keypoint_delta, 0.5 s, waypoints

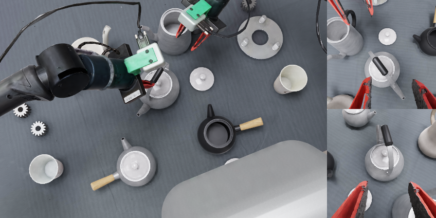R 55 724 300, -50 70 -51, -72 0 70, 40. L -36 670 199, 53 82 22, 35 2 -94, 40. Camera 919, 0 98 18, 100 0 0

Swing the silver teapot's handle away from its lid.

R427487457546499484520498464 L429624559495501486506504481
